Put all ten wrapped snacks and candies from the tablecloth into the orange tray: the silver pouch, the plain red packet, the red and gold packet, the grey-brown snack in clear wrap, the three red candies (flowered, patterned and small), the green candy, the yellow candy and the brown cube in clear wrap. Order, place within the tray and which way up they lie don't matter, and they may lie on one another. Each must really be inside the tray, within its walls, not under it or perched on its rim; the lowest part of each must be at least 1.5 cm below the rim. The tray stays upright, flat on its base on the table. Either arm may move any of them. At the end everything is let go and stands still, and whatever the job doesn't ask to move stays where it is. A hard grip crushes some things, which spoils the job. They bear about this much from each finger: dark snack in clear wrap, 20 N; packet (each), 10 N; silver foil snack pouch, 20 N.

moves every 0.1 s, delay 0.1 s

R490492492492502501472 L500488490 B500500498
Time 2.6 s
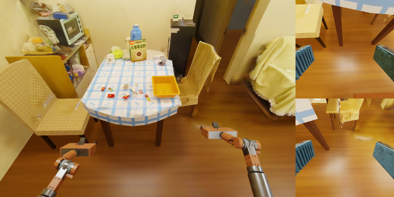C542 R599689387501566575600499499088e601653255 L405705369501569573600500499088e398656236 E500541

R481484483484504501472 L502472483
R477477485484505502482 L502469480
R478477486484505502494 L501469480
R478478486484505502500 L501470480
R478478485484505502500 L502470481
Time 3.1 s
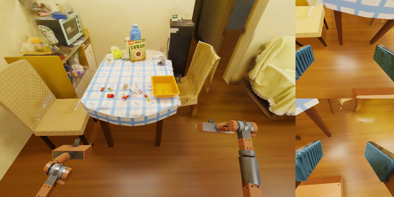C542 R588682378503586551599503490062e592649269 L405692358501569573600499500088e397655228 E500541

R478478485484504502500 L502470480
R478479486483504502500 L502469480
R478479486483505501500 L501470480
R478479486484505501500 L501470480
R478479485484505502500 L502470480
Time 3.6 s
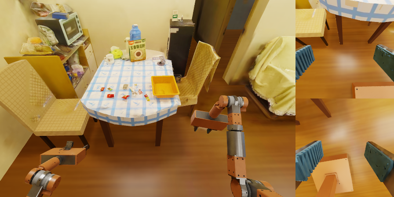C542 R575670368502598519598502479062e581639289 L405677346501569573600499499088e396654220 E500541

R479479485483505502500 L502469480
R489489493491502501500 L501481490
R499498501 L502494500
R503502500 L501497502
R503502500 L501497502
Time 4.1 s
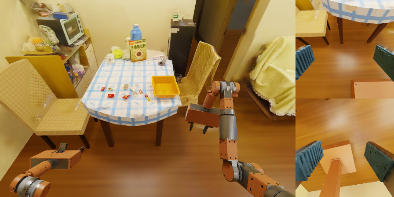C542 R567663363499600500596501474062e576631299 L405669339501569573600500499088e396653216 E500541

R503502500 L501497502
R503502500 L502496503
L501498502
hold
B505503501
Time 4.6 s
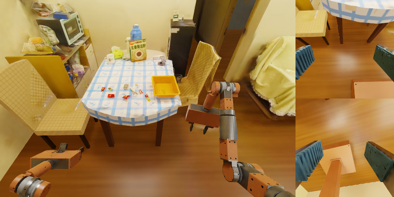C542 R567663363499600500597501474062e576631299 L405669339501569573600500499088e396653216 E500541

B509505502
B513507502
B516509503
B516509503
B517509503
B516509503
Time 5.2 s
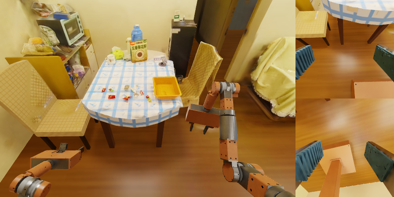C542 R567661362499600500596501473062e575629298 L405666341502568573600500498088e394651217 E500541

B516509503
B516509503
B516509503
B517509503
B517509504
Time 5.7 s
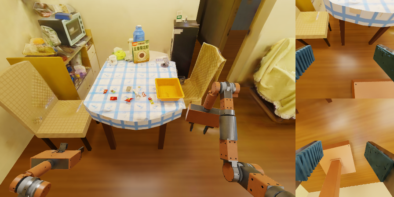C542 R573663363499600500596501473062e581630298 L411668341502568573600500498088e400653217 E500541

B517509504
B516509504
B516509503
B516509503
B516509503
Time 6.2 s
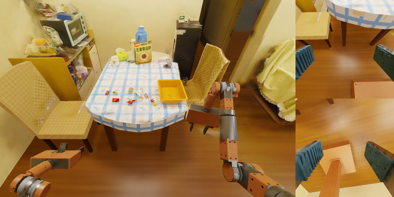C542 R571666362499600500597501474062e579634297 L409672338501568573600500499088e399656215 E500541

B516509503
B516510504
B516510504
B517509504
B517509503
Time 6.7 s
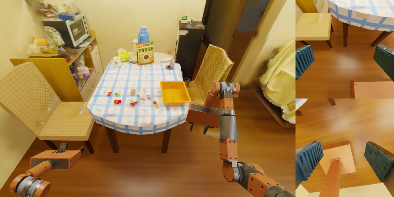C543 R567664363499600500596501474062e575632298 L405670340501568573600500499088e395654216 E500541

B517509503
B516509503
B516509503
B516509504
B516509504
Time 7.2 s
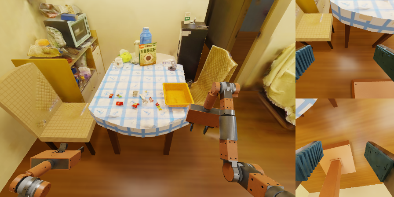C542 R565663362499600500596501472062e573631298 L403668341502568573600500497088e392653218 E500541

B517509504
B517509503
B517509503
B516509503
B516509503
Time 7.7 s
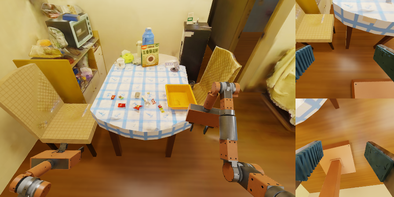C542 R569659364499600500597501474062e578627300 L407665341501568573600500499088e398649217 E500541

B516509504
B516509504
B516509503
B516509503
B516509503
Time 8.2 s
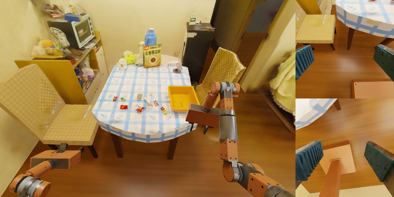C543 R566665362499600500597501474062e574633298 L404671339501568573600500499088e394655215 E500541

B517509503
B517509504
B517510504
B516510504
B516510503
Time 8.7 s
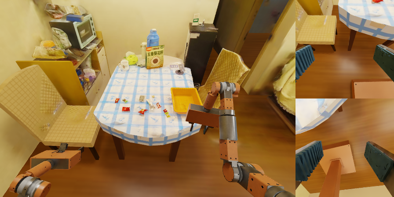C543 R566665362499600500597501474062e574633297 L403671338501568573600500499088e394655215 E500541

B516509503
B516509503
B517509503
B517509504
B517509504
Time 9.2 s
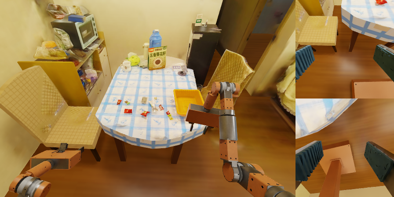C542 R566662359499600500596501473062e574630295 L404668336501568573600500499088e394652213 E500541

B516509504
B516509503
B516509503
B516509503
B516509503
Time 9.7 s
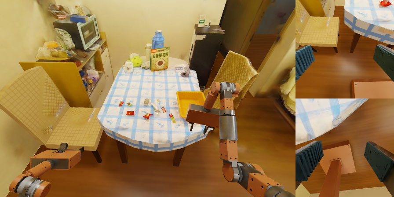C542 R569661364499600500597501475062e578629300 L407666340500568573600500500088e399651216 E500541

B516509503
B517509504
B517509504
B517509504
B516509503
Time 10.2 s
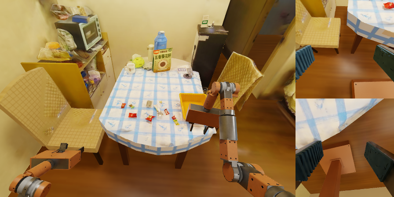C542 R567662362499600500596501473062e575629298 L404667340501568573600500498088e394652217 E500541

B516509503
B516509503
B516509504
B517509504
B517509503
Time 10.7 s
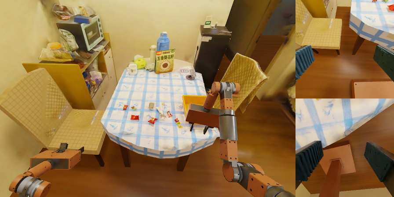C542 R565658359499600500596501473062e574626295 L403664337501568573600500498088e393648214 E500541

B517509503
B516509503
B516509503
B516509504
B516509504
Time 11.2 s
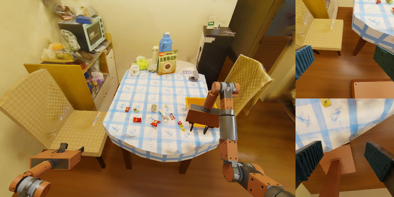C541 R570659364499600500597501475062e579626300 L408664339500568573600500500088e400649216 E500541

B516509503
B516509503
B517509503
B517509504
B517509504
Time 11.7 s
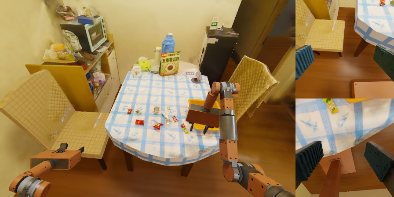C542 R568662363499600500596501473062e575629299 L405667341502568573600500498088e395651218 E500541

B516509504
B516509503
B516509503
B516509503
B517509503
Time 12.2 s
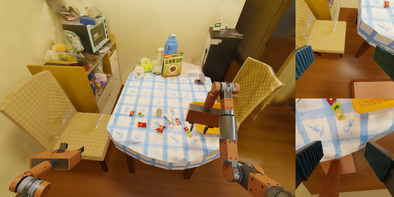C542 R571664363499600500597501474062e580631298 L409669339501568573600500499088e400654215 E500541

B517509504
B517509504
B516509503
B516509503
B516509503
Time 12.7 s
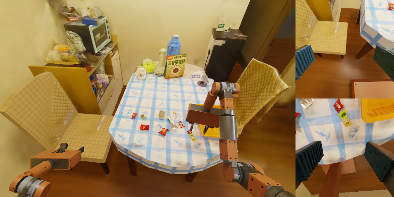C542 R572665367499600500597501474062e580633303 L410670344501568573600500499088e400655220 E500541

B516509503
B517509504
B517509504
B517509504
B516509503
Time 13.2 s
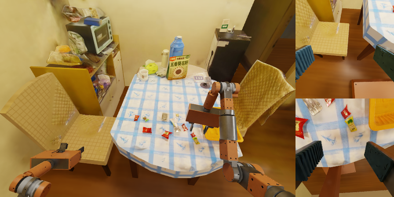C542 R565664363499600500596501473062e573631298 L403669340501568573600500499088e393654217 E500541

B516509503
B516509503
B516509503
B516509504
B517509504
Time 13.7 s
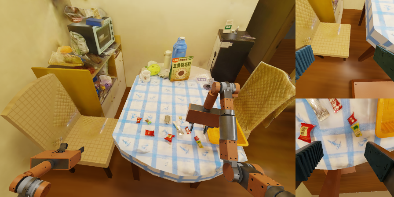C542 R567660362499600500597501474062e576628298 L405666339501568573600500499088e396650215 E500541

B517509503
B517509503
B516510503
B516509504
B516509504
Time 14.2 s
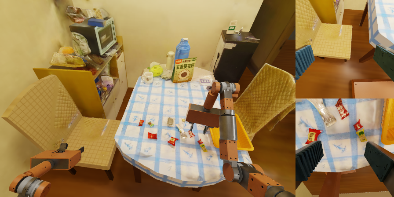C542 R568662362499600500596501474062e576630298 L406668339501568573600500499088e396652216 E500541

B516509504
B517509503
B517509503
B517509503
B516509503
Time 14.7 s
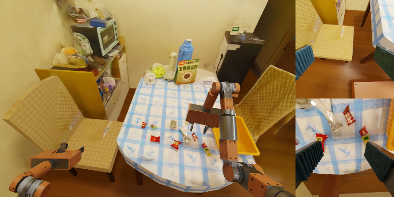C543 R569665361499600500597501474062e577633296 L407670337501568573600500499088e397655213 E500541

B516509503
B516509504
B516509504
B517509504
B517509503
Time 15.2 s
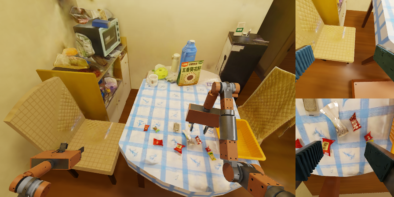C542 R570663362499600500596501472062e577630297 L407668342503568573600500497088e395653219 E500541

B517509503
B516509503
B516509504
B516509504
B516509503
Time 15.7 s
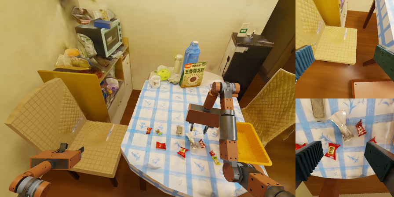C542 R567664361499600500596501473062e575632297 L405670340502568573600500498088e394654217 E500541

B517509503
B517509503
B517509503
B516509504
B516509504
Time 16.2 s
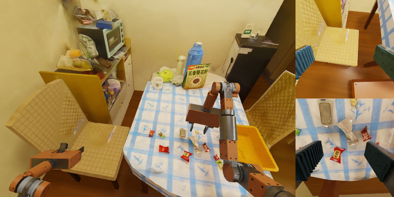C542 R567661365499600500596501474062e575629300 L405667342501568573600500499088e395651218 E500541

B516509504
B516509503
B517509503
B517509503
B517509503
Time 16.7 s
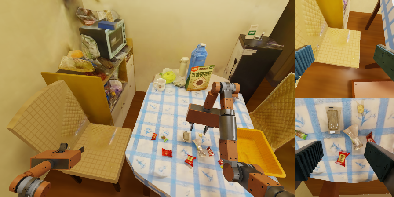C542 R569663363499600500596501473062e577630299 L407668341501568573600500498088e397653217 E500541

B517509503
B516509503
B516509504
B516509504
B516509503
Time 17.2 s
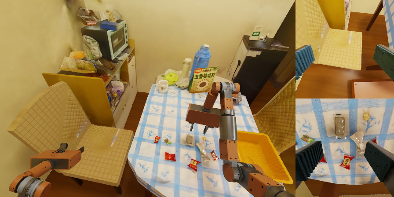C542 R570662365499600500597501474062e579630300 L408668341501568573600500499088e399652217 E500541

B517509504
B512507503
B508504501
hold
hold
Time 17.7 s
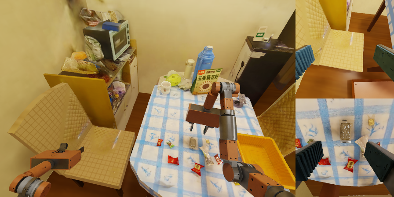C543 R568663360499600500596501473062e577631296 L406668338501568573600500498088e396653215 E500541

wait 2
R501516502e505505495
R504552505500503499500e517515485
R508578500500505499500e526522477
R508565493499504500500e521518479
R505529493e509507491
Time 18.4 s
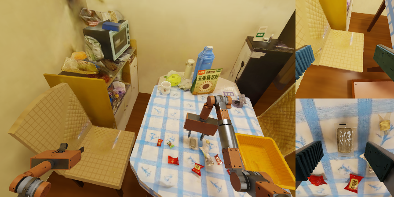C543 R570685362500600501595501469062e583636290 L406668338501568573600500498088e396653215 E500541

R501505497
hold
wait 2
R498506501
R496511502
R496512501
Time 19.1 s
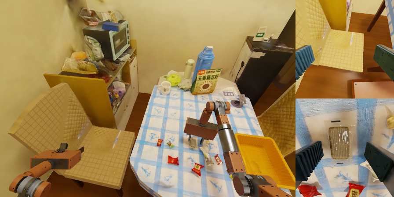C543 R571691361500600501595500468062e585638288 L406668338501568573600500498088e396653215 E500541

R498513500
R499513500
R500510499
R500506499
R500502499499501500483
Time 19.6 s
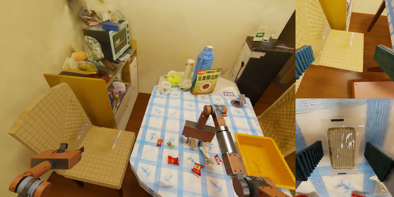C543 R570697362500600500595501468062e584639287 L406668338501568573600500498088e396653215 E500541

R500500500499501500483
R500499501500500500491
R500497500
R500474500
R500452500
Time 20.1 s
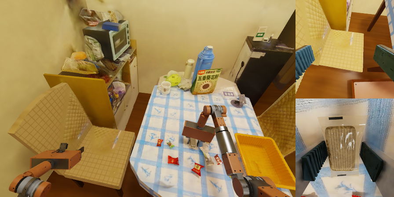C543 R570695361500600499594500467049e585638287 L406668338501568573600500498088e396653215 E500541

R515451500501492500506
R530457497501484500500
R541464495501491500500
R546468493
R547470492
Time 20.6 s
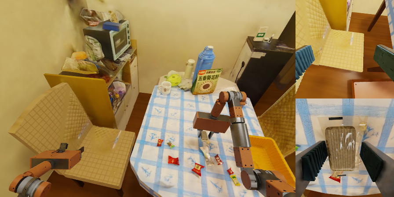C543 R582672358499600500598501481049e594635292 L406668338501568573600500498088e396653215 E500541

R547470493
R527483497
R507496500
hold
hold
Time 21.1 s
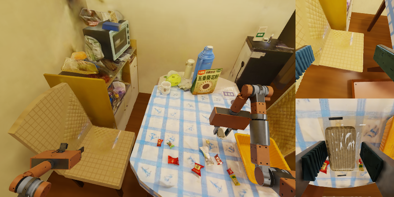C543 R597663356500600501598501480049e606633292 L406668338501568573600500498088e396653215 E500541

hold
R513506500e507501497
R548520497499500501500e525504488
R589534489e546504477
R615538479e559502467
R622533470e560498465
R606522468500501499500e550494469
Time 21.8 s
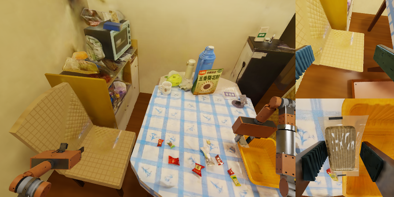C543 R636677351498600500598502482049e623635282 L406668338501568573600500498088e395653215 E500541

R568511476e532495479
R526503489e512498491
R505500498
hold
hold
